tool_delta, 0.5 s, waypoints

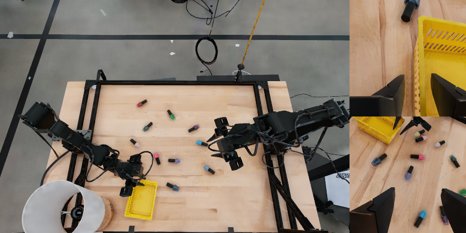R 135 773 226, -68 74 -3, -30 -24 92, 46. L -140 992 138, 61 75 -27, -13 -24 -96, 25. Camera 1035, 0 91 41, 100 0 0

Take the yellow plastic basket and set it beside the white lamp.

R500500500500500500499 L517505457500501500521
